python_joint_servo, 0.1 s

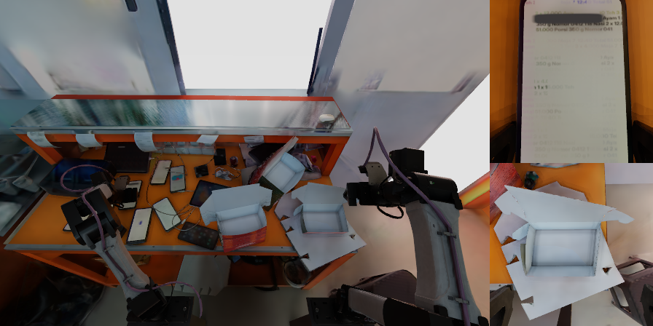R joints -13 74 91 -79 -7 -11, 274 -354 311, 50 0 -87, 0 -100 -1, 90. L joints 38 132 94 -24 15 26, 450 604 18, 51 7 -86, 15 -99 0, 79. Camera -74 18 846, 67 1 -74, 1 -100 0
right.servo_j([-0.233, 1.285, 1.597, -1.375, -0.118, -0.200])
right.gripper.move(0.090)
left.servo_j([0.660, 2.308, 1.641, -0.426, 0.254, 0.448])
left.gripper.move(0.079)

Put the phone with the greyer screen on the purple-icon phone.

left.servo_j([0.652, 2.273, 1.659, -0.484, 0.258, 0.443])
left.gripper.move(0.066)
